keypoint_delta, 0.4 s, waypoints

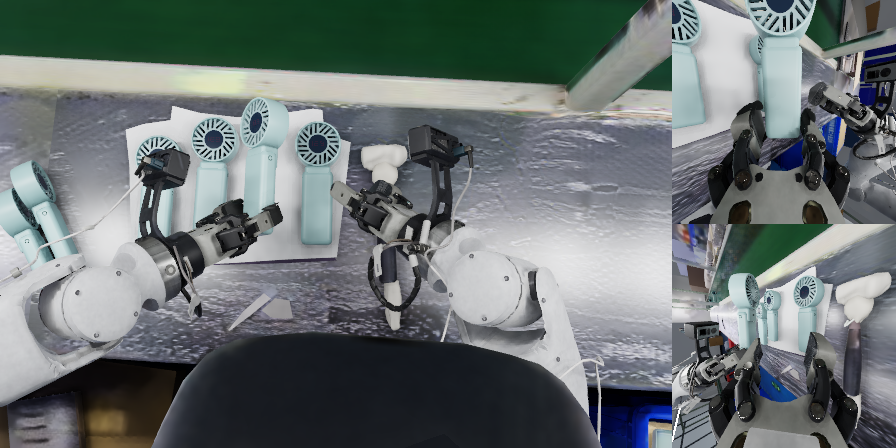R 22 894 193, -62 55 56, 66 75 0, 61. L -96 892 162, 66 57 49, 66 -75 -3, 48. Camera 1029, 0 99 17, 100 0 0

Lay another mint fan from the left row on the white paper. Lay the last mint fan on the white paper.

R490497483531559496554518499 L524497492430574506479498505
